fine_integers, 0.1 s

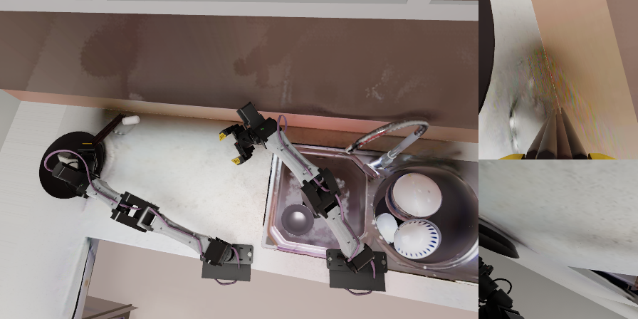R 362 219 356, -16 76 -64, -78 -49 -39, 79. L 375 802 334, 89 30 -35, 44 -30 85, 26. Camera 2 -2 1373, 30 17 -94, 6 -99 -16
36222,21928,35571,-21434,9534,6459,7930,37526,80159,33369,16958,15136,14459,2588

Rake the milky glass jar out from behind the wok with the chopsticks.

36226,21933,35578,-21433,9549,6454,8057,37552,79987,33498,16802,15367,14268,0
